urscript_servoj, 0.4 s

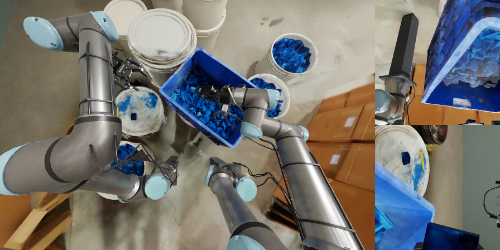R joints 75 -96 127 -125 -26 0, 486 26 790, 27 86 -43, 5 44 90, 49. L joints 104 -59 63 -44 -133 146, 525 309 811, -37 -80 -47, 92 -39 -7, 85. Camera 248 74 1308, 13 1 -99, 2 -100 -1
servoj([1.3076, -1.6748, 2.2094, -2.1840, -0.4470, 0.0032]) # right
rq_move(113) # right
servoj([1.8184, -1.0231, 1.0925, -0.7754, -2.3223, 2.5414]) # left
rq_move(6) # left

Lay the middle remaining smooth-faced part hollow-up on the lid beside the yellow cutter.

servoj([1.3226, -1.6652, 2.3386, -2.5330, -0.3343, 0.3123]) # right
rq_move(153) # right
servoj([1.6252, -1.0054, 1.1683, -0.5636, -2.5881, 2.7978]) # left
rq_move(5) # left
